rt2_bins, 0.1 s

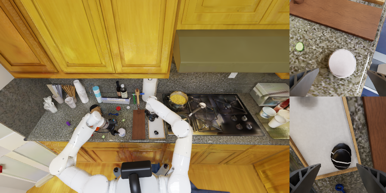R 577 -145 83, 21 -9 -97, 37 93 0, 58. L 461 182 97, 13 -45 -88, -96 -29 1, 77. Camera -87 -37 1111, 67 -4 -74, -6 -100 -1

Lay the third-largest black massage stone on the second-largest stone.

0 110 126 128 128 128 113 66 128 128 128 128 128 128 0
